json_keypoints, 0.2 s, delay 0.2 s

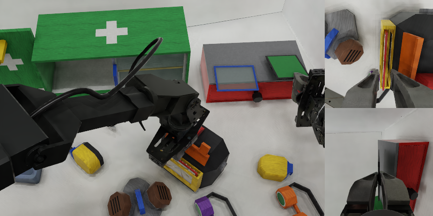R 417 -314 140, 96 -3 -29, -29 1 -96, 3. L 231 0 138, -1 0 -100, 71 -70 -1, 14. Camera -104 59 826, 55 -4 -83, -7 -100 0
{"right": {"points": [302.2, -310.9, 174.7, 420.2, -314.2, 150.4, 413.6, -313.9, 128.9]}, "left": {"points": [232.6, 0.1, 257.8, 243.5, -11.9, 137.7, 219.4, 12.0, 138.0]}}

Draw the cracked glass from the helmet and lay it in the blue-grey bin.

{"right": {"points": [302.4, -310.9, 174.6, 420.0, -314.1, 149.1, 414.2, -313.9, 129.9]}, "left": {"points": [232.3, -0.7, 253.8, 243.0, -12.8, 133.8, 219.8, 10.4, 133.8]}}
